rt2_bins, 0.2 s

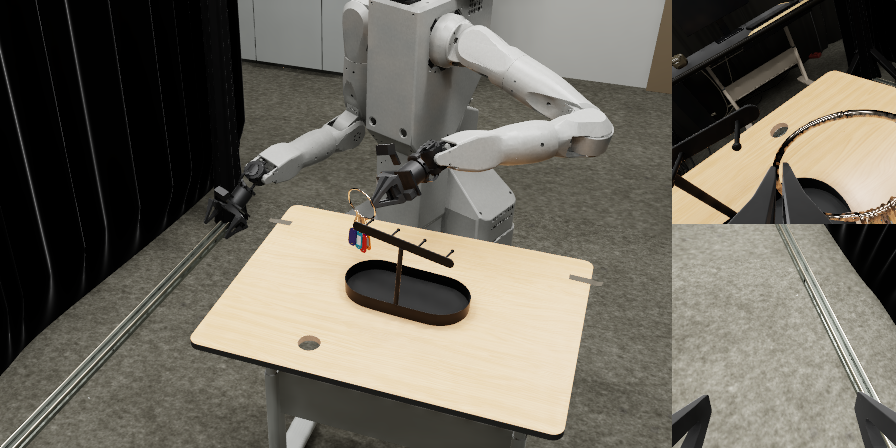R 607 -280 -215, 79 -6 -61, 3 -99 14, 89. L 687 409 198, 98 -4 -18, -11 -90 -41, 4. Base. Camera 1947 1434 1197, -62 -56 -55, -67 74 0

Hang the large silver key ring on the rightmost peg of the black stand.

0 128 128 128 128 128 128 2 124 145 132 114 114 144 255 128 128 128
